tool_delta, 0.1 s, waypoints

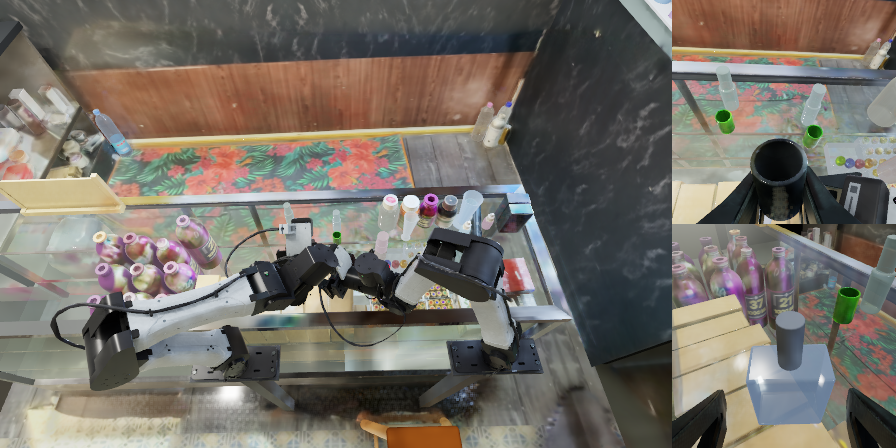R -68 868 413, -85 31 43, 45 0 89, 70. L -88 738 414, 6 52 85, 99 -10 -1, 23. Camera 922, -2 84 54, 100 3 0

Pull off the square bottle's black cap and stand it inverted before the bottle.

R536514474500499500501 L495467490518515500477
